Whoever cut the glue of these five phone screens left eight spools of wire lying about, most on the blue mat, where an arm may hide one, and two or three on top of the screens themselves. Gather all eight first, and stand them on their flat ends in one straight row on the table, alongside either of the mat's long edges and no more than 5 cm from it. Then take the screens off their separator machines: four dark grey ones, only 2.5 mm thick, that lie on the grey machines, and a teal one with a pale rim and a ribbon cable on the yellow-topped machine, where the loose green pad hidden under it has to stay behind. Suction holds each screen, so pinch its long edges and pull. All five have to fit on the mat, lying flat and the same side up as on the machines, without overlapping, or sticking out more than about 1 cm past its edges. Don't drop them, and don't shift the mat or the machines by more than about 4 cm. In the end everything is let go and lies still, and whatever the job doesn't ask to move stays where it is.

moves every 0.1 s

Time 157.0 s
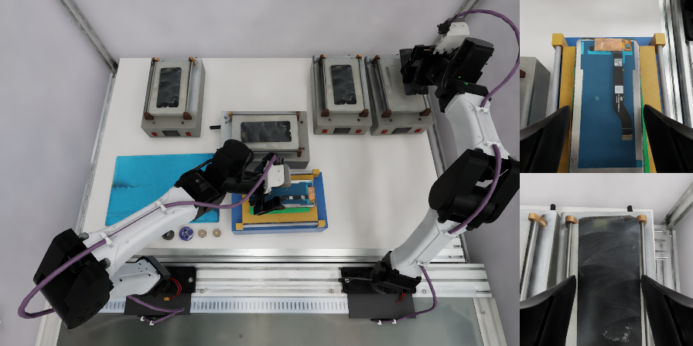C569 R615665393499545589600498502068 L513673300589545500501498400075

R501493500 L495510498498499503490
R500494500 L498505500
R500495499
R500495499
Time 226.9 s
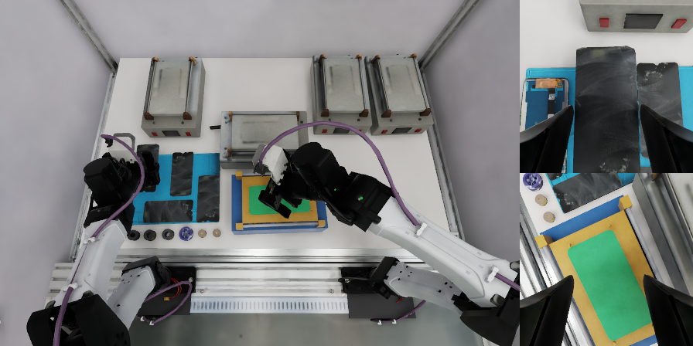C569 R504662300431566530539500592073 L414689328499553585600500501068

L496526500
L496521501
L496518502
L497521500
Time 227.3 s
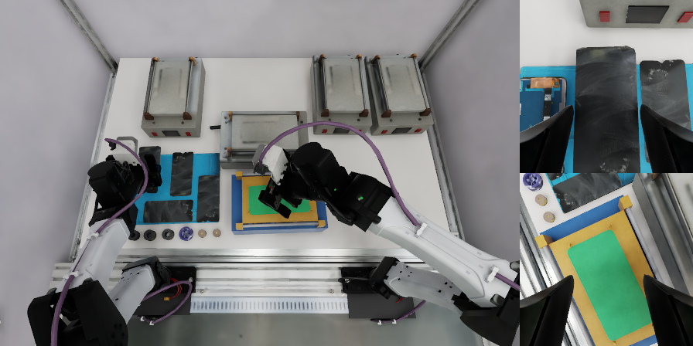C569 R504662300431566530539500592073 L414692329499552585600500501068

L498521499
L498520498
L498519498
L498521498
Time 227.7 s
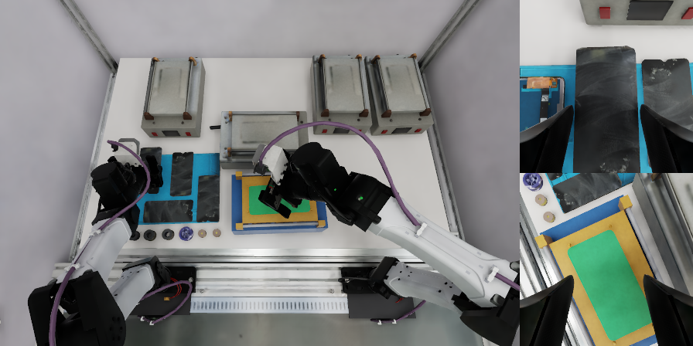C569 R504662300431566530539500592073 L414695329499552585600500501068

L498520497497500499500
L498517497497500499500
L498513497497500499500
L498512497497499499500
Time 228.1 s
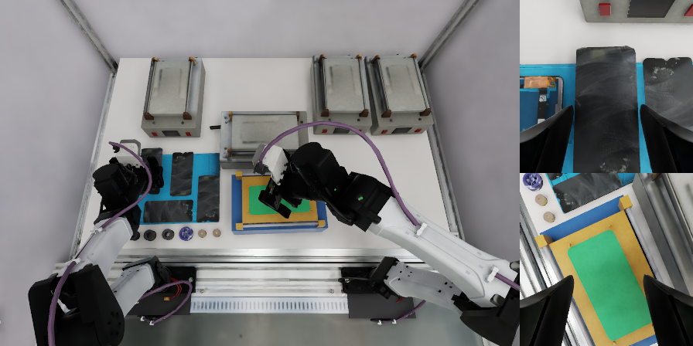C569 R504662300431566530539500592073 L414696329499552586600500501068

L498513496496500499500
L498512496496500499500
L499509497
L500504498
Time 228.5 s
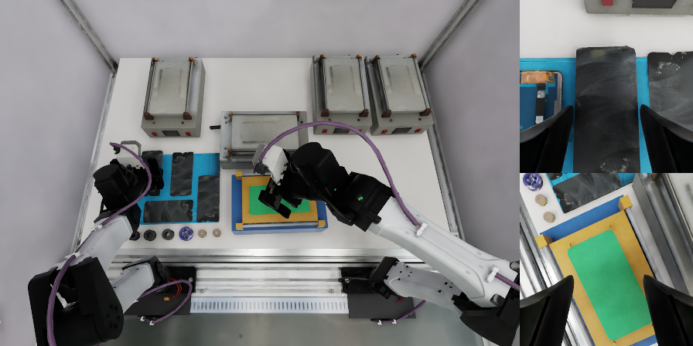C569 R504662300431566530539500592073 L413699328499554584600500501068

hold
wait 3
L500501500
L500502500
L499506500
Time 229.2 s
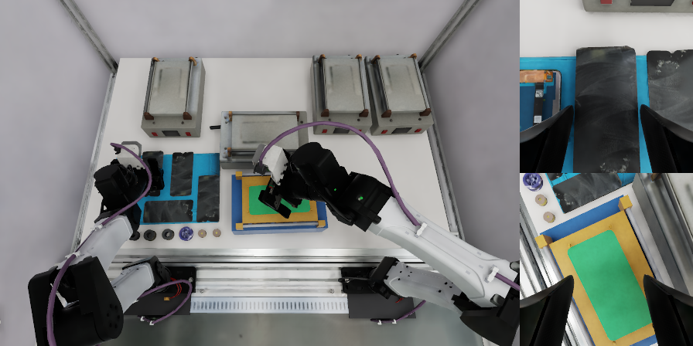C569 R504662300431566530539500592073 L413700328500555584600499501068

L499510500
L499509500
L498507501
L498504503
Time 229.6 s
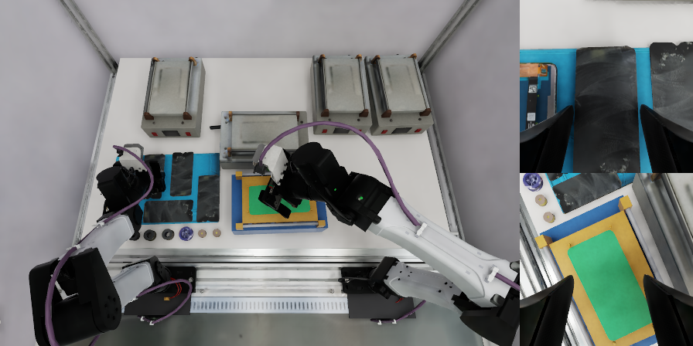C569 R504662300431566530539500592073 L413703327500556583600499501068

L498503504
L499505503
L499505503
L499502503
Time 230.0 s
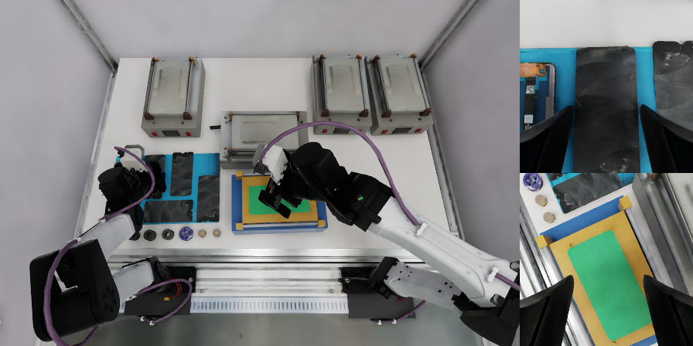C569 R504662300431566530539500592073 L413705328500556583600499501068

L499501502
L499498502
L499499502
hold
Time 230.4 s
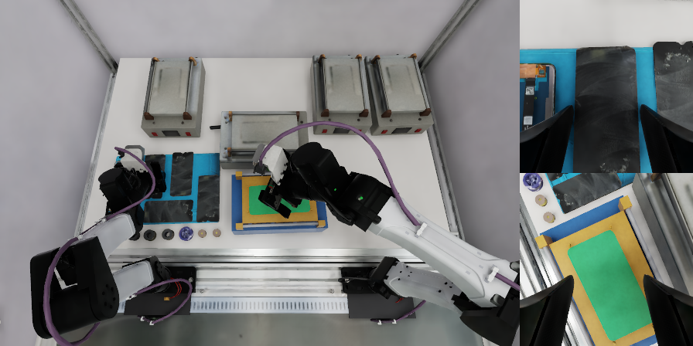C569 R504662300431566530539500592073 L413705328500555584600499501068

hold
hold
hold
hold
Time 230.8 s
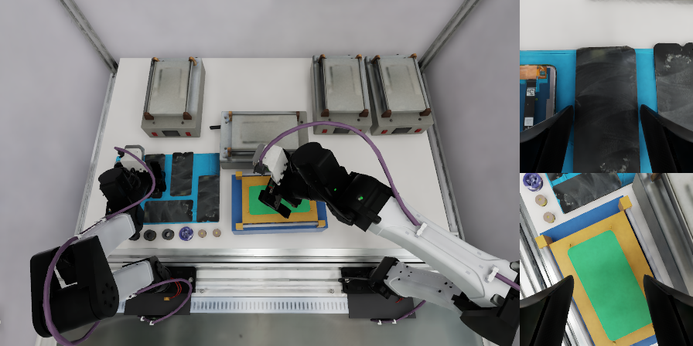C569 R504662300431566530539500592073 L413705328499555584600499501068

L500500500500499500514
L500500500500499500506
L500499500
L500500499499499499495
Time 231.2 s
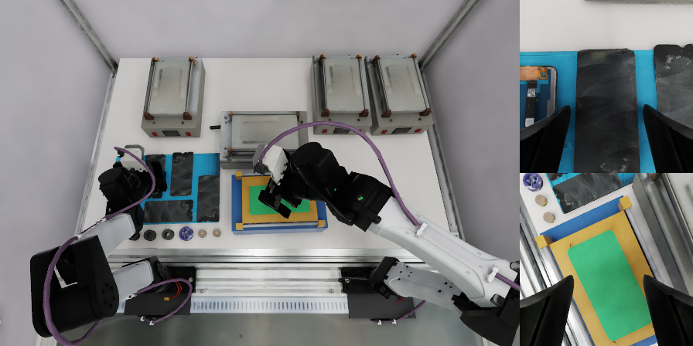C569 R504662300431566530539500592073 L413705328499554584600500501074

L500497499501499500500
L500495499502499500500
L500484499504499500500
L500473499507499500500
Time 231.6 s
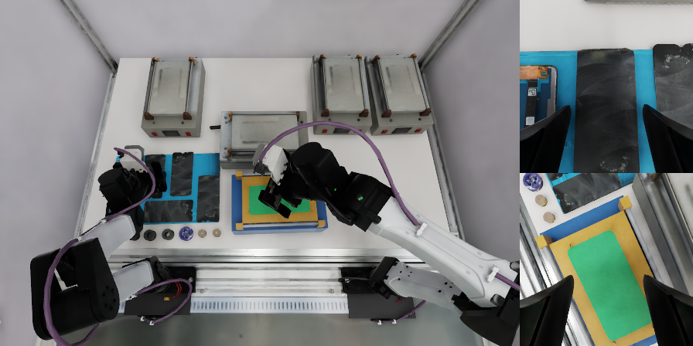C569 R504662300431566530539500592073 L413703328499552585600500501073

L500466497505499500500
L501468493500499499500
L501474487494499497500
L501475486491499497500
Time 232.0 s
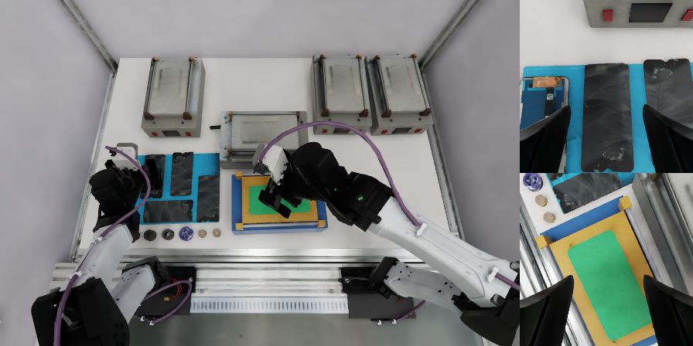C569 R504662300431566530539500592073 L413692327498548588600502501073

L501475483489499497500
L502477479487499497500
L502478475486499498500
L502479472486499498500
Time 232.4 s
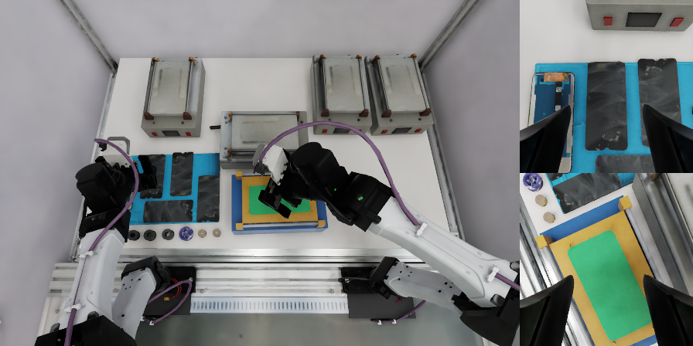C569 R504662300431566530539500592073 L413683324498553585600500502073

L501480471486499499500
L500481471486498499500
L500482473487498500500
L500483474489498500500
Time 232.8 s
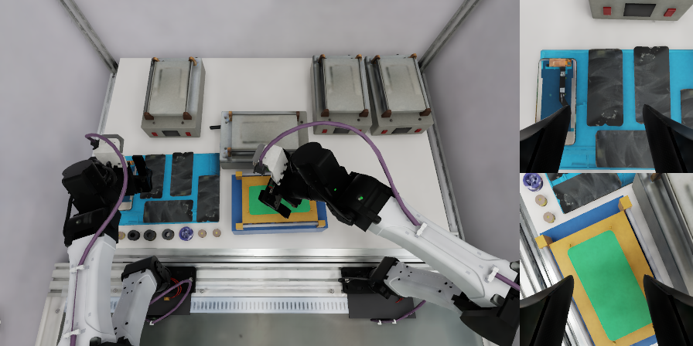C569 R504662300431566530539500592073 L413676318498560580600500503073

L500484476491499500500
L499484477493499500500
L499484480494499501500
L500485482495500500500
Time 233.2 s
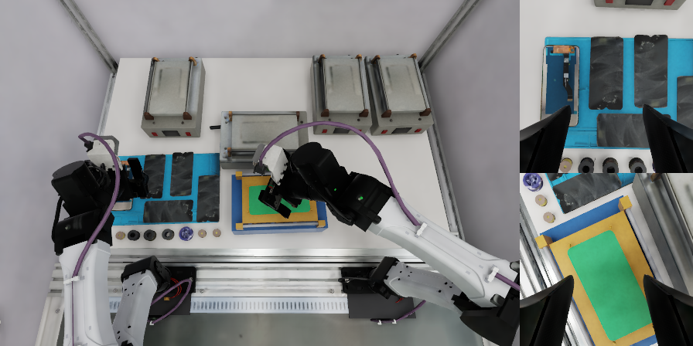C569 R504662300431566530539500592073 L413672313497564577600500504073

L501488487496500500500
L500492491
L501494494
L501495496
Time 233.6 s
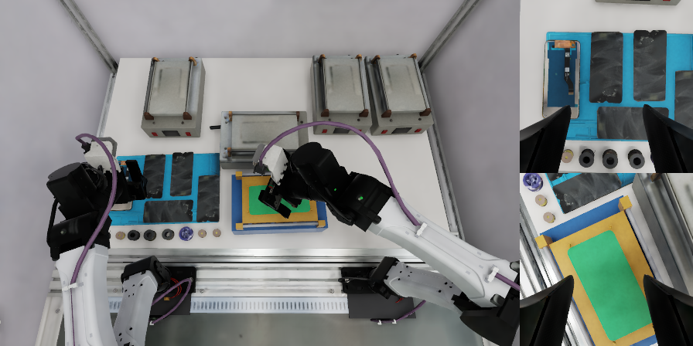C569 R504662300431566530539500592073 L413670311497565576600500504073

L500494497
L500493498
L500493498
L500495499
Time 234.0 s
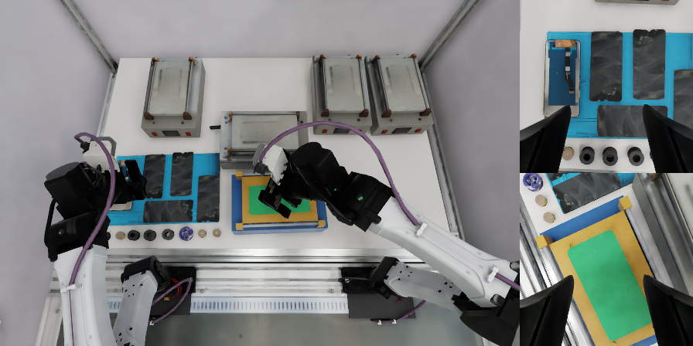C569 R504662300431566530539500592073 L413669310497565576600500504073

hold
hold
hold
hold
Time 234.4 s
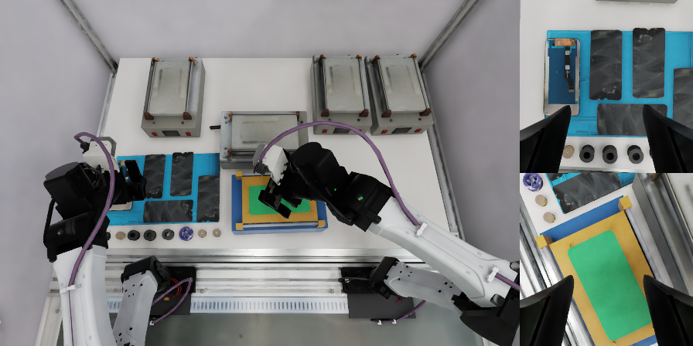C569 R504662300431566530539500592073 L413669310497566575600500504073

hold
hold
hold
hold
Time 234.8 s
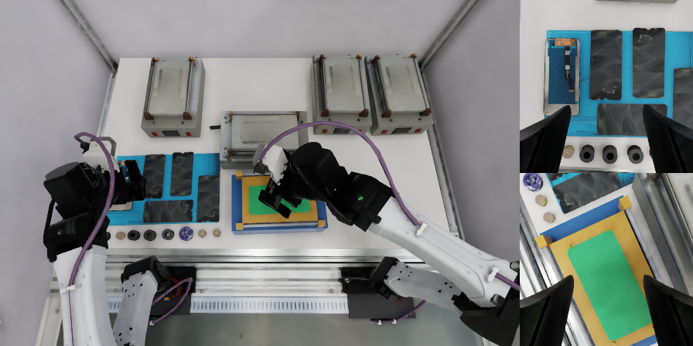C569 R504662300431566530539500592073 L413669310497566575600500504073

hold
hold
hold
hold
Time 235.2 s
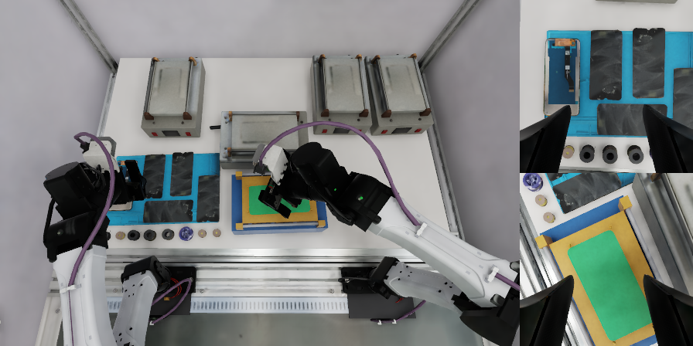C569 R504662300431566530539500592073 L413669310497566575600500504073

hold
hold
hold
